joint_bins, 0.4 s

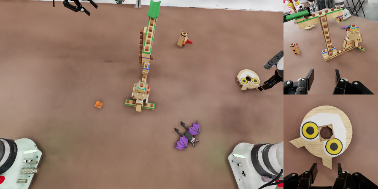R joints -4 3 -18 -158 1 160 -61, 368 -677 55, 0 -1 -100, 62 -78 1, 46. L joints 19 47 -43 -76 -27 98 120, 615 222 277, -40 -75 -52, -82 55 -16, 46. Camera 5 1 790, 37 -2 -93, 2 -100 3

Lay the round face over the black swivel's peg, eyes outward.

125 139 134 129 140 137 119 130 128 128 128 128 128 128 128 130
